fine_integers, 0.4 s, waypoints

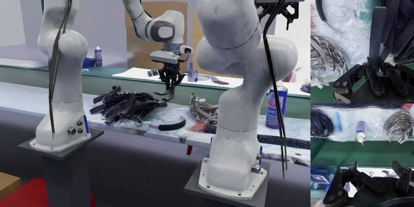R 345 -352 390, 46 -1 -89, -2 100 -2, 88. L 420 64 106, 2 5 -100, 22 97 5, 25. Camera -784 -407 449, 87 39 -30, 41 -91 0
34491,-35226,38973,-337,26588,-195,8760,42018,6393,10564,3429,31117,824,2454

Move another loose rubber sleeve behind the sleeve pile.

34491,-35228,38976,-337,26588,-195,8760,47790,9964,10536,2720,31212,913,0
